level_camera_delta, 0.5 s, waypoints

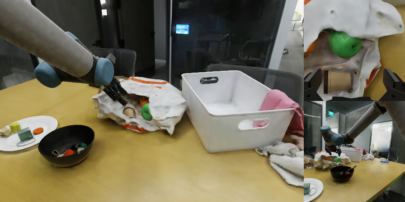R -116 325 665, 61 78 8, 14 0 -99, 85. Camera 451, -1 46 89, 100 3 0

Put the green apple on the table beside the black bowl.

R564573527500502497500
